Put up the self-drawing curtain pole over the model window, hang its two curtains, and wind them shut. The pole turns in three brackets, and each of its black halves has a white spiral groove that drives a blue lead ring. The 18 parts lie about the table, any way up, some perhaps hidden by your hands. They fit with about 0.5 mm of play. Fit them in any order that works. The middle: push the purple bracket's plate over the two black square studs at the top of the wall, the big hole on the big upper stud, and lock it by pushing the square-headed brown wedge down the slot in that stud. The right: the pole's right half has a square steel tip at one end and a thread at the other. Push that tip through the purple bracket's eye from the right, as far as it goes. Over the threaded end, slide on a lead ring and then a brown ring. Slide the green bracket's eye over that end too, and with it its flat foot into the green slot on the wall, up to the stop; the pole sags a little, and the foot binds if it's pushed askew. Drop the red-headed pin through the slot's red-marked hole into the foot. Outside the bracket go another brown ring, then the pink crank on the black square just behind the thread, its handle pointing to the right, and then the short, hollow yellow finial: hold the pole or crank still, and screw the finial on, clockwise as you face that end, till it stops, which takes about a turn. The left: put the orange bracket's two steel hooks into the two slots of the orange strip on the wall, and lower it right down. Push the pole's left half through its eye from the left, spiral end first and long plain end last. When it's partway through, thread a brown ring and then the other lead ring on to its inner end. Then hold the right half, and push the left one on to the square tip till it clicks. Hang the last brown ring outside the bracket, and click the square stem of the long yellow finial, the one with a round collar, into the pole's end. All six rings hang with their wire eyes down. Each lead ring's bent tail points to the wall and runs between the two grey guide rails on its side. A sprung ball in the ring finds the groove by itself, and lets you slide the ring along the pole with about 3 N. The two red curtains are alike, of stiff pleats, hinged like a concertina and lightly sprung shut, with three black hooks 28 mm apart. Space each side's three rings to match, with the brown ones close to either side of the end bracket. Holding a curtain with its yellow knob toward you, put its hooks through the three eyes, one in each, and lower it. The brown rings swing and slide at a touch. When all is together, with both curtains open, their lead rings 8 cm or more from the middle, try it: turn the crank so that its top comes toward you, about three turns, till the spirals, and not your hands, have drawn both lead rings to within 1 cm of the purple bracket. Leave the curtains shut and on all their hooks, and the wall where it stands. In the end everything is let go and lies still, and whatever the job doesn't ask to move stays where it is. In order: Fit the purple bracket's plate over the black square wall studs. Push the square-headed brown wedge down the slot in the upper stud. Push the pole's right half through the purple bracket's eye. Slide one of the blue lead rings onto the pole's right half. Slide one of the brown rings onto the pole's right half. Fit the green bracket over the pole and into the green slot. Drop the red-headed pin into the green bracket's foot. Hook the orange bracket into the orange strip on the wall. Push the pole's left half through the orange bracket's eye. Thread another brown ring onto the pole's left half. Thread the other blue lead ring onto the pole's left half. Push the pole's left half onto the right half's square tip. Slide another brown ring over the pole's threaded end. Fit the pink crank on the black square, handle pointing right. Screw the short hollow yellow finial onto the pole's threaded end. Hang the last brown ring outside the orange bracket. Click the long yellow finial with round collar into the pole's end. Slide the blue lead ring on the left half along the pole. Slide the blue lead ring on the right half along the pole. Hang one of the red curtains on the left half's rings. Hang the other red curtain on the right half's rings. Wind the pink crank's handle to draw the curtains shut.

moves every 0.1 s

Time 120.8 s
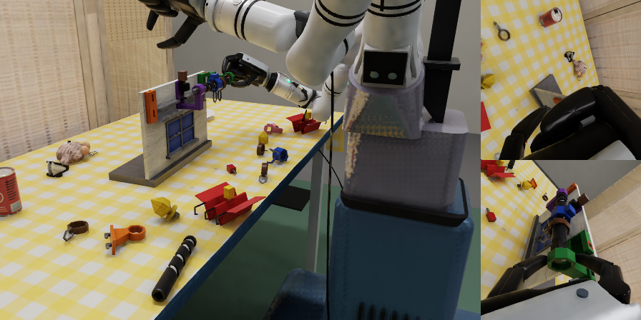C521 R492544539442524422437426523032e577527533 L464508432444573539454433558032e529473346

hold
hold
hold
Re500499504
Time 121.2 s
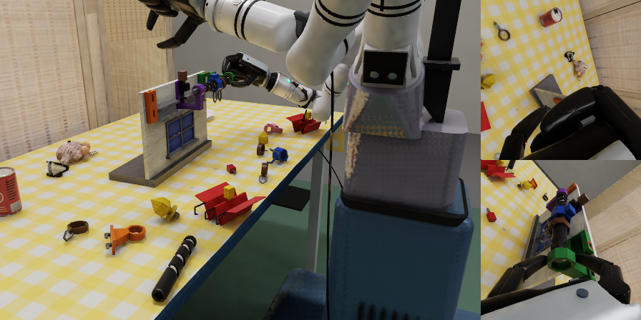C521 R492544539443525422437426523032e577527534 L464508432444573539454433558032e529473346

R500502502e501496510
R499501502e502491518
Re502488523
Re503485528
